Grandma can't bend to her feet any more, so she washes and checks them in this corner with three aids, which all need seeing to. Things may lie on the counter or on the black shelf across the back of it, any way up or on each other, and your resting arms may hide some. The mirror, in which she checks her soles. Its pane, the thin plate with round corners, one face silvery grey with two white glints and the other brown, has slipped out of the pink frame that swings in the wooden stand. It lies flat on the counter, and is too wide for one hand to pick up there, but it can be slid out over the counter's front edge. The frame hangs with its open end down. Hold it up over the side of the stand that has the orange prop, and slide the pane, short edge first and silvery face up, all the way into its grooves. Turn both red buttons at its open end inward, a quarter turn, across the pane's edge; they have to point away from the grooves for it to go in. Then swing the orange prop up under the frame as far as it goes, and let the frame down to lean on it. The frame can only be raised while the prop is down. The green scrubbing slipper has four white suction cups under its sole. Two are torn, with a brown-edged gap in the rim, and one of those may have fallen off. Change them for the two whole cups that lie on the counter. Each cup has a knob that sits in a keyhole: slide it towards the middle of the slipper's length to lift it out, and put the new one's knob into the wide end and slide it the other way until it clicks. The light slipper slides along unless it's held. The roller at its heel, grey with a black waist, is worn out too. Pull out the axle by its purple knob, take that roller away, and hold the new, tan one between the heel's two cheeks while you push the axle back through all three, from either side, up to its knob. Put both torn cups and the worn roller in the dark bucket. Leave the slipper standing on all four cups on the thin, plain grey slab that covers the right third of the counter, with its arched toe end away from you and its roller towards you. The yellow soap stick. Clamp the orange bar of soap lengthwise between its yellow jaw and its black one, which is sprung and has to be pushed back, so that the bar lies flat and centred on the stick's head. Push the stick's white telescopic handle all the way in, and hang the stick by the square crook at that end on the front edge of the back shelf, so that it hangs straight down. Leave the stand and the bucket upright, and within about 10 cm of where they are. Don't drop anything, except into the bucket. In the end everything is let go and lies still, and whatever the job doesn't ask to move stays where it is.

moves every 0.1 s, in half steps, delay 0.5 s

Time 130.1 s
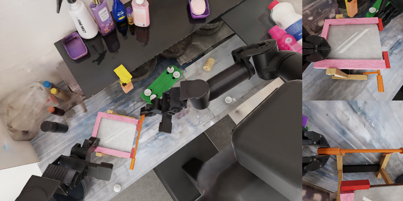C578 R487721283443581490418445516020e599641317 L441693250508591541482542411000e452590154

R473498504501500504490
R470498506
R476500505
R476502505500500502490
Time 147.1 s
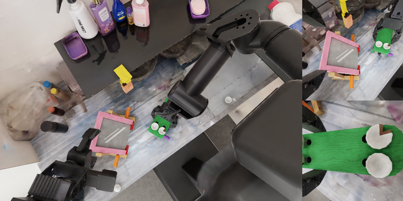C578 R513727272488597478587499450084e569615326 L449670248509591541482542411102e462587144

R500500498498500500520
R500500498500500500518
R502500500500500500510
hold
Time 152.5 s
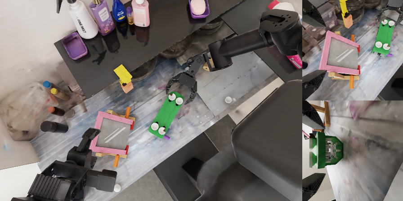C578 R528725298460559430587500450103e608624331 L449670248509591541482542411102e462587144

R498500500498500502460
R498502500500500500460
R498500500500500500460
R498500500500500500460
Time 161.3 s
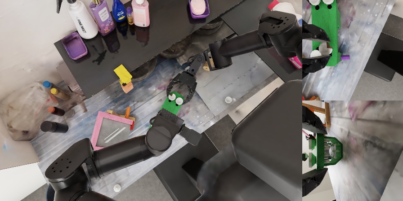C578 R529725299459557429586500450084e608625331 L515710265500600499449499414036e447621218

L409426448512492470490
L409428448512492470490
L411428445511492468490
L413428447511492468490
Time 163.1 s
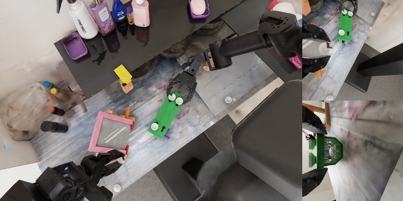C578 R529725299459557429586500450084e608625331 L462681229543588518473532409036e453588153

L464504466494490509490e505500495
L482502480497494505490
hold
hold
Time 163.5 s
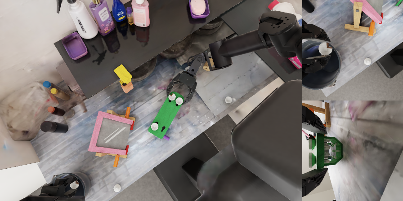C578 R529725299459557429586500450084e608625331 L419695201506600504502504400036e458588148

hold
L500500498500500500524
L500500498500500500524
L500500500500500500522
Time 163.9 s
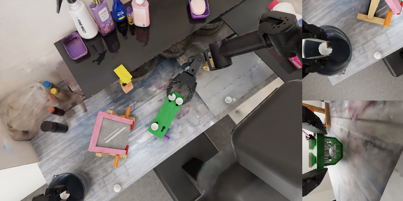C578 R529725299459557429586500450084e608625331 L412696194500600500509500400036e460588146

L500502500500500500510
hold
hold
hold
hold
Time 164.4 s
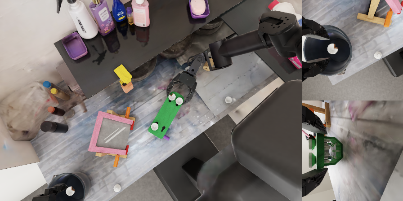C578 R529725299459557429586500450084e608625331 L411696194500600500509500400053e460588146

L519474528494512507500
L535446556489522514500
L545430579488528516500
L541430576488528516500
L543430576488528516500
L543430578490528518500
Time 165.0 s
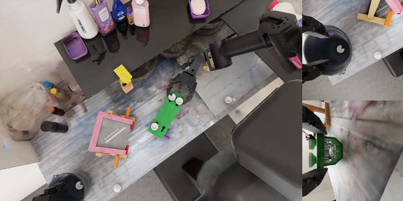C578 R529725299459557429586500450084e608625331 L412695194499600498508499400059e460588146

L542432580490530518500
L542432580488530516500
L542430580488528516500
L544430581488528516500
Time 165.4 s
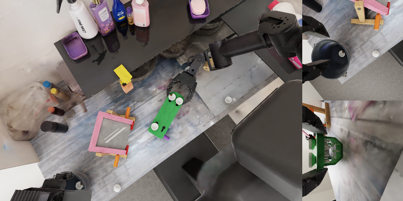C578 R529725299459557429586500450084e608625331 L420683206487599489491488401059e461587145

L530458553494520511500
L511486525499510504500
hold
hold
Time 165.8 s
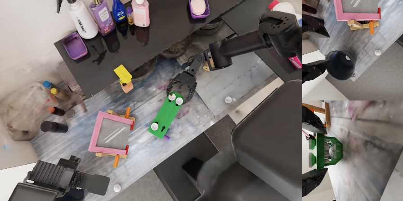C578 R529725299459557429586500450084e608625331 L428669220473595483475477406059e456588150

hold
L501500506e497500504
L502506519500500498500e488502516
L507516536501502496500e479504532
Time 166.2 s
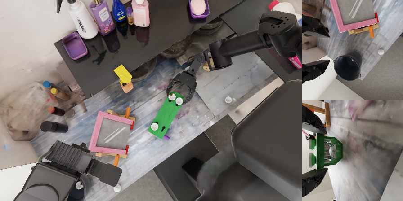C578 R529725299459557429586500450084e608625331 L433663229466592483467471410059e450588157

L515528554501504494500e469508551
L524538570502504492500e461512569
L533548587502506492500e460518586
L547556598502508490500e460526602
L563564607502508488500e466534615
L579570612502508488500e474540625
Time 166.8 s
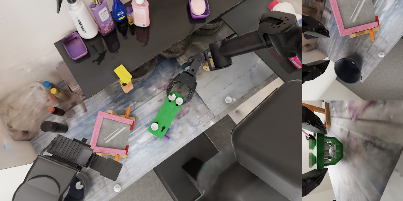C578 R529725299459557429586500450084e608625331 L433664234467593484466472410059e447589162

L598574617503508486500e486548634
L617578614503508486500e500556637
L634578610503508484500e517560636
L648574602503510484500e532562631
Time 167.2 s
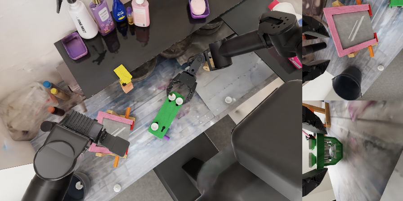C578 R529725299459557429586500450084e608625331 L440674251472595487462476411059e440593179

L658568592505508485500e546564624
L667562582505506485500e558562614
L668552568503506484500e566558604
L663542559505506485500e569552590
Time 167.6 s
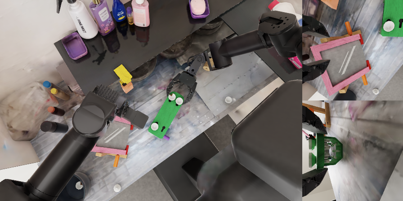C578 R529725299459557429586500450084e608625331 L459688275479597491457482411059e438602205

L652532546505504487500e570546576
L634524534504504489500e565538561
L613516526504504491500e556530546
L585510516502502492500e544522534
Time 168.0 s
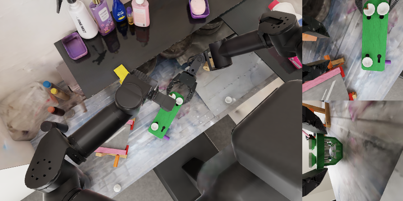C578 R529725299459557429586500450084e608625331 L489700293489599495453490412059e447614228

L551506509e527514518
L522504503e511506506
L506502501
hold
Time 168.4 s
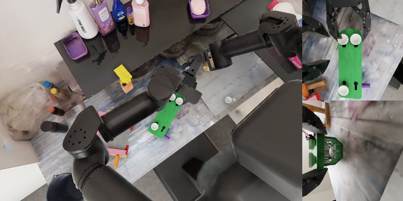C578 R529725299459557429586500450084e608625331 L516706302497600499451498413059e459622243

hold
hold
L502524500e505508497
L502568500e515524495
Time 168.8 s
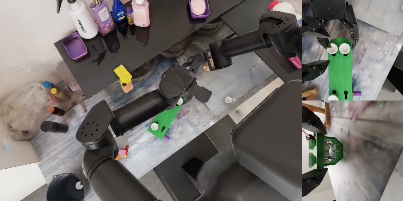C578 R529725299459557429586500450084e608625331 L525707304500600500450499413059e464625247

L501580494e520528494
L500548490e511518494
L503514496
hold
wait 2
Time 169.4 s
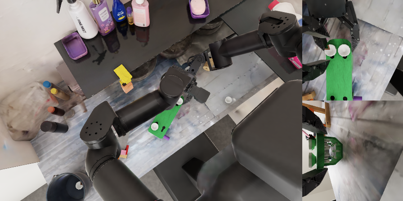C578 R529725299459557429586500450084e608625331 L525714305500600500450500413059e466627246

hold
L500500500500500498460
L500500500500500498460
L498500498500500500460
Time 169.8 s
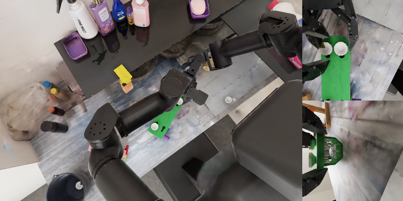C578 R529725299459557429586500450084e608625331 L525718304500600499450499413059e467629246

L498500500500500500464
L498500500500500500464
L498500500500500500464
L495500493
L494500489
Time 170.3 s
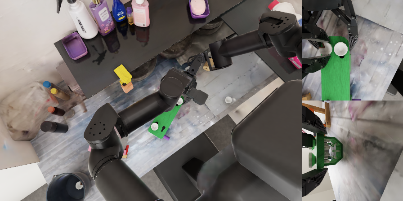C578 R529725299459557429586500450084e608625331 L525718304500600500450500413036e467629246

L491500486
L491502484
L489502483
R503502505 L488504481
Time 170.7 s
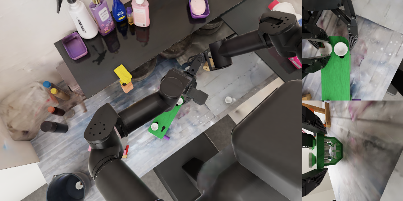C578 R529725299459557429586500450084e608625331 L525718304500600500450500413036e467629246

R501502504 L488504481
L489502483
L494500489
L495500493
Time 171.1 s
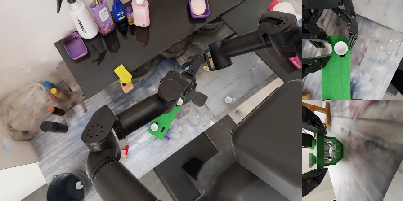C578 R528725298459557429587500450084e608625330 L525717303501600501450501414036e466629244

L497502495
L499502496
L499502496
L498496498
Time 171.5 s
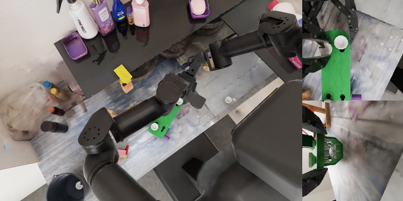C578 R528725299459557429586500450084e608625330 L523718300501600500450500413036e464628242

L498490498
L498486498
L498484500
L498480500
L498476500
L498484500e497502495
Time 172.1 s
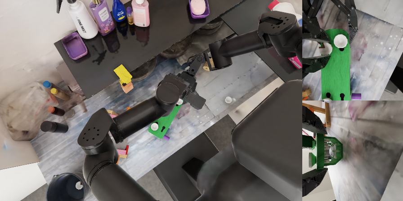C578 R528725299459557429587500450084e608625330 L523717299500600500450500414036e463628242

L496494499e499506494
hold
hold
hold
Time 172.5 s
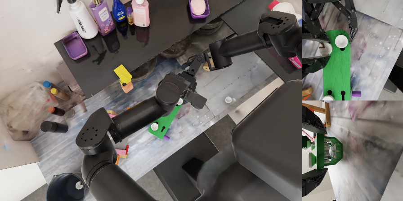C578 R528725299459557429587500450084e608625330 L523714299500600500450500414036e463628242

hold
hold
hold
hold
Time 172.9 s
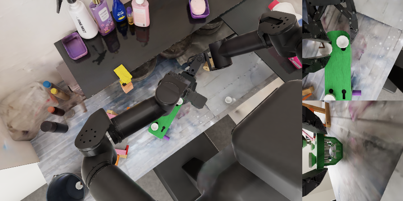C578 R528725299459557429587500450084e608625330 L523713299500600500450500413036e463628241

L500474500
L500450500
L468434495514504501490
L434430484526508501490
L412432473530510502490
L410432471530510504490
L412432471530508504490
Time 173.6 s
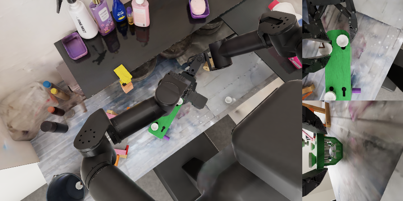C578 R528725299459557429587500450084e608625330 L523710299500600499450499414036e461627240

L412432471530508502490
L410432471530508502490
L406430472530508504490
L408430471530508504490
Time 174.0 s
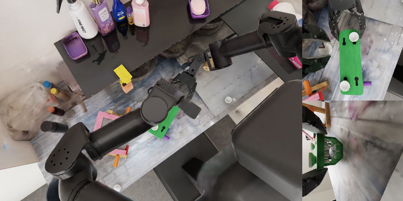C578 R528725299459557429587500450084e608625330 L511696296500599517444514418036e449619227

L406430472530506504490
L404430472530506504490
L404428472530506504490
L404428472530506504490
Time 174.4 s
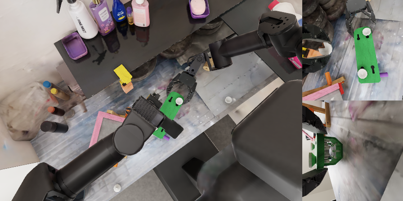C578 R528725299459557429587500450084e608625330 L496683290502593538437530428036e440607202

L402428471532506505490
L430458483517500506490
L465486493504496503490
L498496502
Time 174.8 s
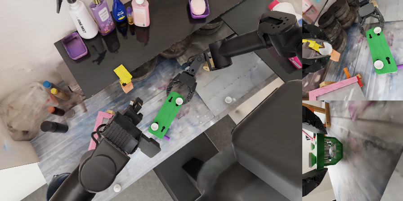C578 R528725299459557429587500450084e608625330 L480669285505582556431544442036e442595174

hold
hold
hold
hold
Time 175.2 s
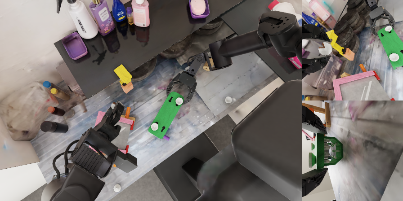C578 R528725299459557429587500450084e608625330 L466659280505573568428550452036e450587157

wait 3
L448526475491482502490e511498486
L328594386468440506490e536492454
L224662244442394506490e569488423
L313614298458424504490e553490444
L355608225453420500490e563490444
L413570308467446499490e540494465
L424578229456432497490e556492457
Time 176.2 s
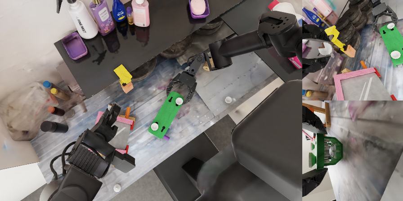C578 R528725299459557429587500450084e608625330 L457663276498576565433547442036e452587155

L461556265462444496490e548494467
L480536343476464497490e534496476
L501508465496492499490
hold
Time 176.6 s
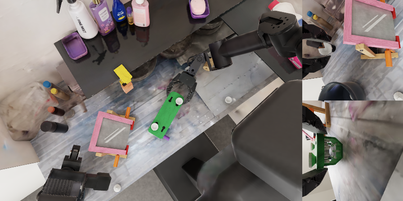C578 R528725299459557429587500450084e608625330 L419686230468591526478520404036e463585143

hold
hold
hold
hold
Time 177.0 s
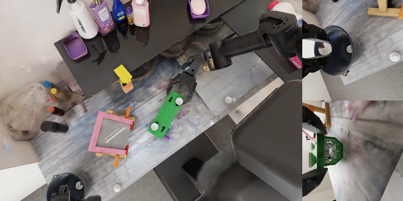C578 R528725299459557429587500450084e608625330 L411696194466594497509500400036e471584138

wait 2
R500500500500500500520 L500500502500500500519
R500500500500500500520 L500500502500500500519
R502500500500500500518 L500500500500500500517
R502500500500500500510 L500500500500500500508
hold
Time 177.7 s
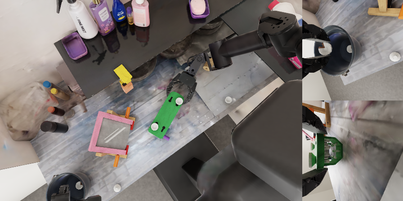C578 R528725299459557429587500450084e608625330 L412696194466594497509500400036e471584138

hold
hold
hold
R504472501 L525466499499506487500
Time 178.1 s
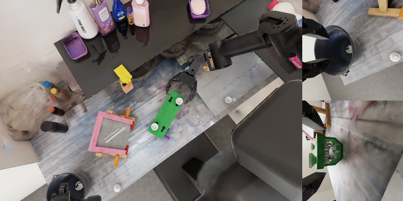C578 R528725299459557429586500450102e608625330 L411696194466594497509500400052e471584138

R504444503 L548432496499512477500
R501424506 L544408493499512475500
R499418504 L545410489497510475500
R500448502 L520444492499506487500
